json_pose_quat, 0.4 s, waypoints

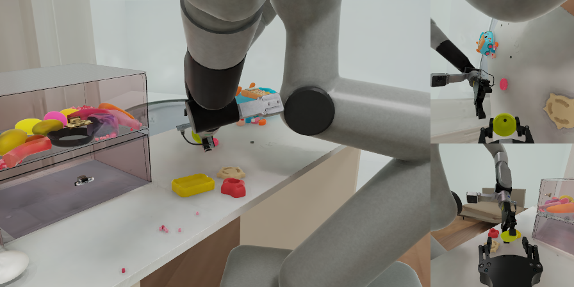R 238 -41 120, -25 97 0, 97 25 0, 69. L 229 31 91, 28 -85 -44, -37 33 -87, 47. Camera -4 907 380, 21 -92 -33, -97 -22 0
{"right": {"position": [0.238, -0.041, 0.120], "rotation": [0.561, -0.433, -0.559, -0.431], "gripper": 0.069}, "left": {"position": [0.229, 0.031, 0.091], "rotation": [0.019, -0.239, 0.814, -0.529], "gripper": 0.047}}

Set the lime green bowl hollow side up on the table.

{"right": {"position": [0.240, -0.050, 0.128], "rotation": [0.560, -0.432, -0.559, -0.433]}, "left": {"position": [0.234, 0.038, 0.080], "rotation": [0.016, -0.283, 0.868, -0.408], "gripper": 0.037}}
